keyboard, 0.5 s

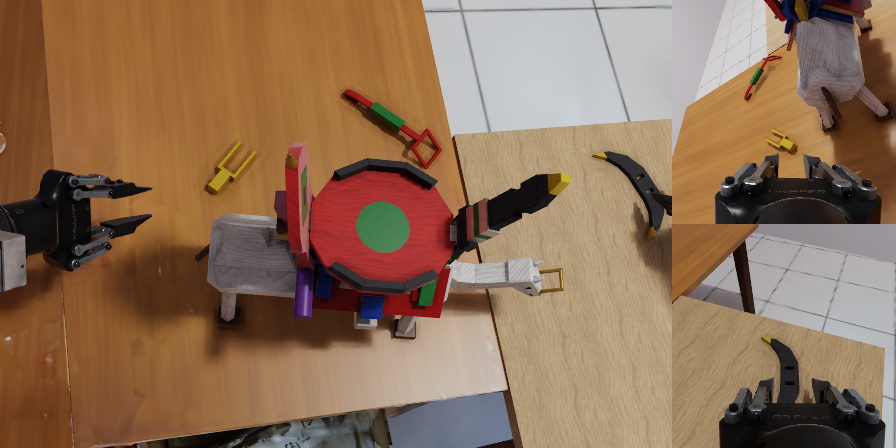R 551 832 378, -33 71 62, 88 0 47, 42. L -91 759 296, 62 64 46, 3 56 -83, 27. Camera 872, 13 93 35, 99 -14 0

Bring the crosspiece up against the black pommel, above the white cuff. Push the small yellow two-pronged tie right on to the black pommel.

L> d25 f51 w35 k9 q24 l29
